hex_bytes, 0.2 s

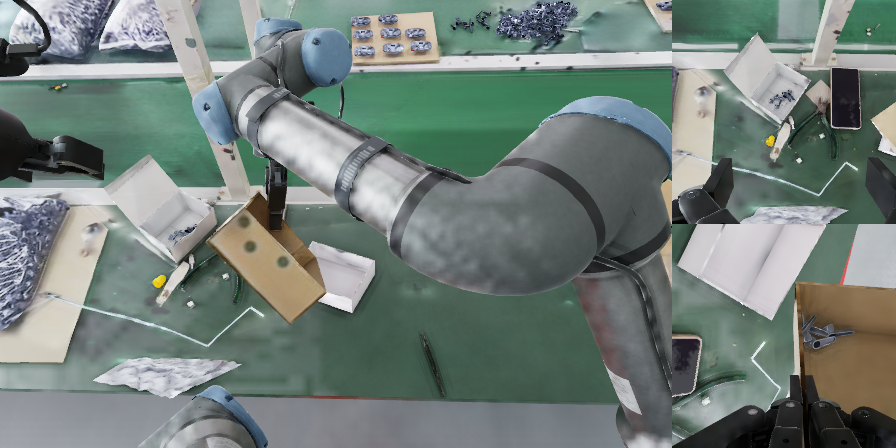R -138 676 468, -8 76 -65, 20 -62 -76, 4. L -359 445 391, 3 89 45, 100 -2 -2, 88. Camera 851, -4 83 56, 100 5 0

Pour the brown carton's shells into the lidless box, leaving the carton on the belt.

82C8288007E5780731FF8800800800800800800000
